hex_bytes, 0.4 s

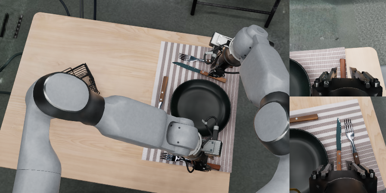R 233 1242 524, -21 97 12, 36 -3 93, 29. L 216 1239 197, 42 90 -10, -23 0 -97, 31. Camera 1285, 0 95 33, 100 0 0

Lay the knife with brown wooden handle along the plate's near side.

7F07F38627FF7FE7FEAAE7C580F87C800800800AB5
